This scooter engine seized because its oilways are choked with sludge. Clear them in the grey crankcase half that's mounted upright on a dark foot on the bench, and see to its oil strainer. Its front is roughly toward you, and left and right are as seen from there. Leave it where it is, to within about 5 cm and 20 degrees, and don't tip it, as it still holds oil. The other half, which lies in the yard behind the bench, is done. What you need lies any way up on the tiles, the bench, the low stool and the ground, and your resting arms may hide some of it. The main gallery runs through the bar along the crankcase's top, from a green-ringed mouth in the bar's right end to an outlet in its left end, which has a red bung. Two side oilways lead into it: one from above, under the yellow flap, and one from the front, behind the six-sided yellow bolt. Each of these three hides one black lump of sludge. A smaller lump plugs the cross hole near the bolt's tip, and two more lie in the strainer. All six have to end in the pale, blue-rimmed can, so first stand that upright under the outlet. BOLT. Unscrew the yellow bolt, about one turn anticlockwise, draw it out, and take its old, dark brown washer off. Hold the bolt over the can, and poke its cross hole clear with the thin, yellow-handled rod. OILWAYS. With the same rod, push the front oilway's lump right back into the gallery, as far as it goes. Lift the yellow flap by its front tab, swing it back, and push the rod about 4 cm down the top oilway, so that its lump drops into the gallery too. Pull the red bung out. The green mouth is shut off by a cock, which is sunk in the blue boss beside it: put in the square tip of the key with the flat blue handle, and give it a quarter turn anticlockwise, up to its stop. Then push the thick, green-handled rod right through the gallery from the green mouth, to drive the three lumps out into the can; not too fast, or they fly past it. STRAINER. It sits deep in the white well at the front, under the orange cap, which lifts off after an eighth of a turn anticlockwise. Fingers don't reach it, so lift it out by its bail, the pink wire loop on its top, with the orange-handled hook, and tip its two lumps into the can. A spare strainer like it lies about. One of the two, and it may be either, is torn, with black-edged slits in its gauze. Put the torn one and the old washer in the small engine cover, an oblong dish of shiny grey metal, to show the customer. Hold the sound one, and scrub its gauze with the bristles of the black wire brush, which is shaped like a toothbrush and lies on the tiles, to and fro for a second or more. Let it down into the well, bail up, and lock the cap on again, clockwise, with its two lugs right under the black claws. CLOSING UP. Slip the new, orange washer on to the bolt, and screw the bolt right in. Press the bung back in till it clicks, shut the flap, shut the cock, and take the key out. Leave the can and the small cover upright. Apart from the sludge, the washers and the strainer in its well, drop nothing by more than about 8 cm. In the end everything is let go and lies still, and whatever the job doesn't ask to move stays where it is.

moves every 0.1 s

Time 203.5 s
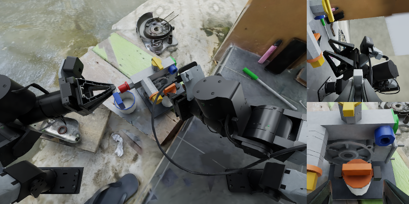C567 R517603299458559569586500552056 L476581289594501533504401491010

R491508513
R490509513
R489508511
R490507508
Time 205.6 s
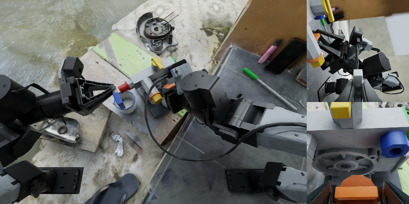C567 R513609306458558570586501551056 L476581289594501533504401491010

R501503499
R501503499
R501502499
R501502499
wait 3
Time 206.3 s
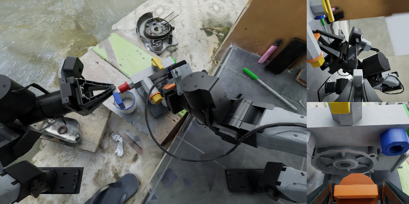C567 R513610306458559569586500551056 L476581289594501533504401491010

R500500500500500500460
R500500500500500500460
R500500500500500500461
R500500500500500500461
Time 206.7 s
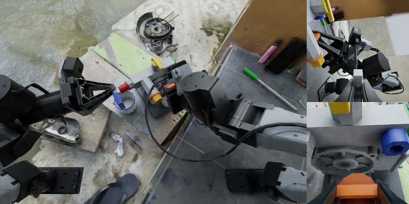C567 R513610306458559569586500551040 L476581289594501533504401491010

R500500500500500500461
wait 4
R496499497500492501490
R491499493499483501490
R492499492499476501490
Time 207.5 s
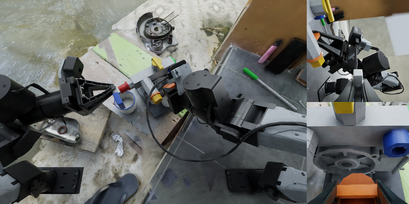C567 R513610306456559568584500555040 L476581289594501533504401491010

R493499492499471501490
R493500491500468501490
R494500490500466501490
R494501489500466501490
